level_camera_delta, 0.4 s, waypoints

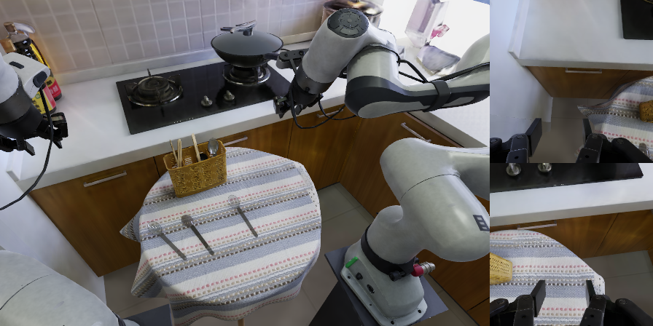R 133 502 678, -14 89 44, 95 0 31, 50. L -446 426 450, -22 91 35, 88 3 47, 50. Camera 791, 0 73 68, 100 0 0

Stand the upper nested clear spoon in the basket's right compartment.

R497501499499500500501 L500500500500500500501
